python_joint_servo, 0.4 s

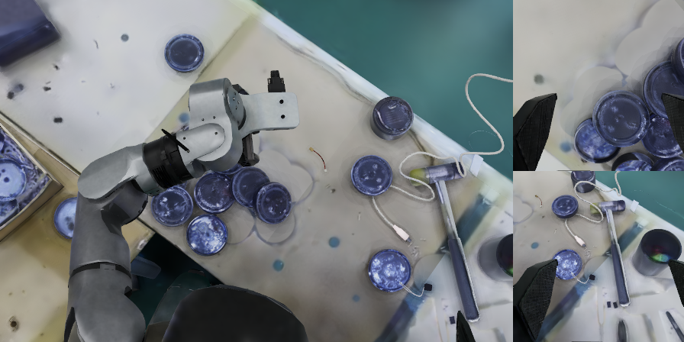R joints 25 -40 -72 -45 31 70 69, 165 -281 189, 76 31 -57, 36 -93 -3, 82. L joints -67 35 -48 3 19 77 -82, 325 81 85, 14 -22 -97, -92 -40 -4, 77. Camera 91 1 973, 20 6 -98, 30 -95 0
right.servo_j([0.432, -0.693, -1.259, -0.786, 0.549, 1.224, 1.213])
right.gripper.move(0.082)
left.servo_j([-1.177, 0.607, -0.832, 0.056, 0.327, 1.343, -1.440])
left.gripper.move(0.077)

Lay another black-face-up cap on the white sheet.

left.servo_j([-1.307, 0.615, -1.111, -0.233, 0.158, 1.383, -1.483])
left.gripper.move(0.078)
